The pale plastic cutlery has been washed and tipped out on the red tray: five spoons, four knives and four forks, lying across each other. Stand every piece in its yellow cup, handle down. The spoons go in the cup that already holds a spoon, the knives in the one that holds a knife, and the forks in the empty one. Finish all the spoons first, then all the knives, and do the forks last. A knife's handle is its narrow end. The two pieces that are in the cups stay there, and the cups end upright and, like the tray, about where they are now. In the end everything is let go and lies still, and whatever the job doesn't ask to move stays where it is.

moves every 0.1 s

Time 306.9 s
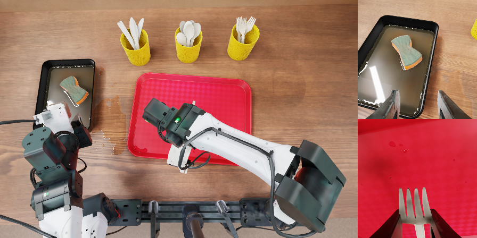C574 R505679290507597522404501527025 L424658297478553582597500526037

hold
hold
hold
R502497504498503500490
R505495508495507500490
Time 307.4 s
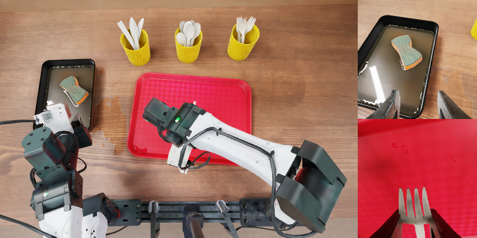C574 R506678290508598521404502529025 L424658297478553582597500526037

R506491516493514502490
R508492520491518503490
R509496522489521503490
R509499521487522503490
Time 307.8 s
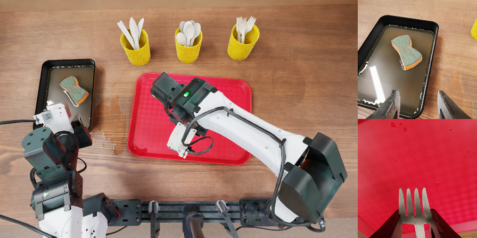C574 R510671297507599512411501546025 L424658297478553582597500526037

R508499521487523505490
R507498521487523506490
R507497521487523507490
R506498521487523507490
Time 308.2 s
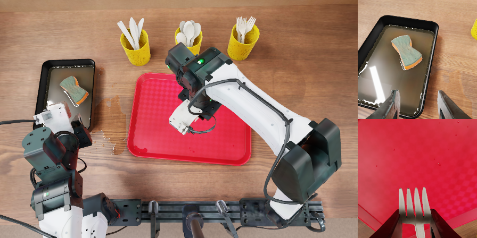C574 R514667304503600501424501565025 L424658297478553582597500526037

R506498521487523508490
R506498521488523509490
R506498522488523510490
R505498522488523510490
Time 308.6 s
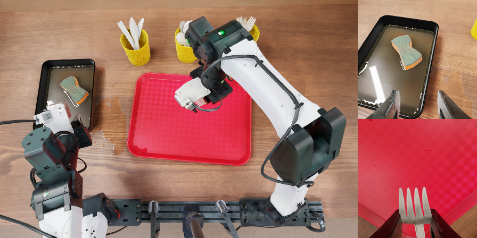C574 R518661313491599492445501583025 L424658297478553582597500526037

R505498523489523511490
R505498523489523511490
R505497523490523512490
R505498524491523513490
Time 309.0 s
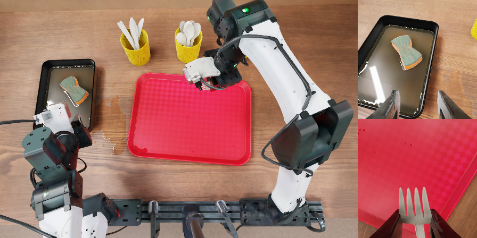C574 R521656320478597490464501593025 L424658297478553582597500526037

R505498523491523513490
R505497523491523513490
R505497524491523514490
R505497524492523514490
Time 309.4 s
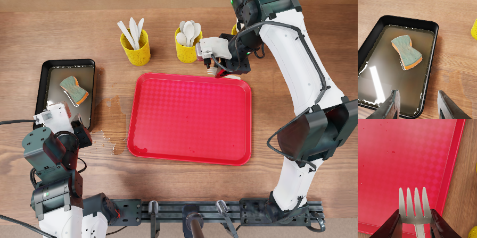C574 R526650328462592495491501600025 L424658297478553582597500526037

R506497525493523514490
R505497526493523515490
R505495529495523515490
R506494529496524515490
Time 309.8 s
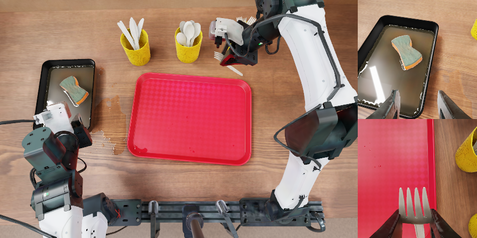C574 R529646336450586505515503599025 L424658297478553582597500526037

R506493528497524515490
R507492526497524515490
R509490521497524515490
R510486520498524514490
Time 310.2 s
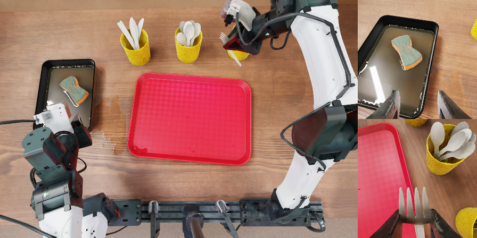C574 R533643347442578522538502592025 L424658297478553582597500526037

R511483519499525513490
R512484520499525512490
R513488520498526510490
R514491522497526509490
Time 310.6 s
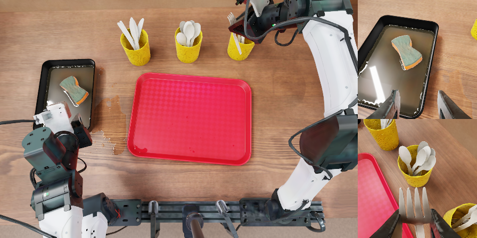C574 R536635356441570541559502580025 L424658297478553582597500526037

R516495523496528506490
R519498525496529504490
R521501526496530502490
R522501527496531501490
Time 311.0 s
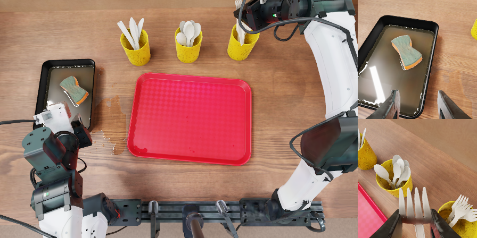C574 R540632363451568555578506562025 L424658297478553582597500526037

R522502529497531500490
R522500533498531500490
R520503536499531500490
R518513537497530500490
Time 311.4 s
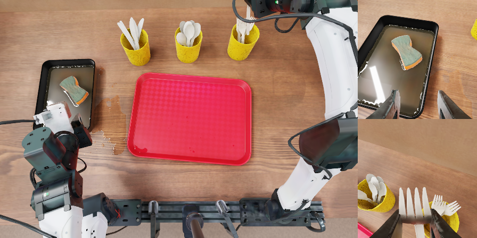C574 R547627371468566568593507537025 L424658297478553582597500526037

R518521537496529499490
R520523537496528499490
R519526533496523499490
R518528530497518498490
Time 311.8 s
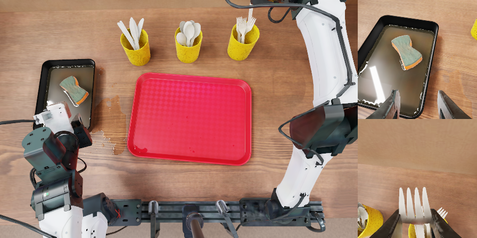C574 R551629380483567572598508516025 L424658297478553582597500526037

R513535521497512498490
R510540514497507498490
R508546506497505498490
R506551499495503498490
